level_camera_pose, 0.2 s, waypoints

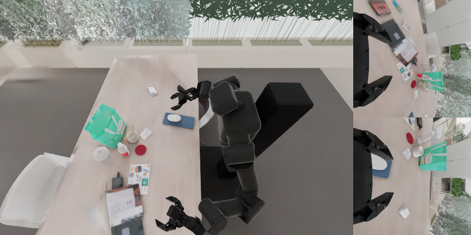R -61 1075 882, -82 58 -3, -4 -1 100, 108. L -92 1014 99, -74 57 36, 45 1 89, 108. Camera 1220, 0 82 57, 100 0 0
R485769471418558497496499600108 L477754275426557536545501589108

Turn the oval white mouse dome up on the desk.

R489773463421561500500500600108
